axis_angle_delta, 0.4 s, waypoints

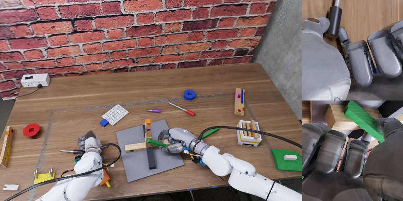R 473 -37 51, 5 66 -75, -100 10 1, 9, tips -51 -156 226, -50 -172 227, -26 -147 132, -5 -150 127, 11 -158 120. L 511 312 13, 22 84 -49, 96 -27 -2, 16, tips -69 156 214, -69 179 215, -34 149 119, -14 153 120, 4 157 115. Camera 41 66 873, 64 -10 -76, -15 -99 0

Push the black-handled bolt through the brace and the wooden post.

right position: 0.0 0.0 0.0; rotation: -0.01 -0.47 -0.88 0.1; gripper: 0.0; thumb: 0.0 0.0 0.0; index: 0.0 0.0 0.0; ring: 0.0 0.0 0.0
left position: -2.4 -4.8 3.3; rotation: -0.08 -0.09 -0.99 11.5; gripper: 0.0; middle: 0.0 0.0 0.0; little: 0.0 0.0 0.0
